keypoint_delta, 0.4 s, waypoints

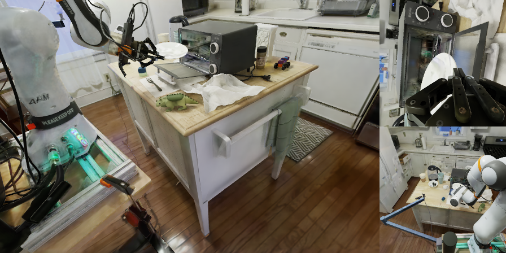R -155 243 850, 85 45 27, -34 87 -36, 5. Camera 377, -7 60 79, 99 11 0

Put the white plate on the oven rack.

R503508501512487467519477466
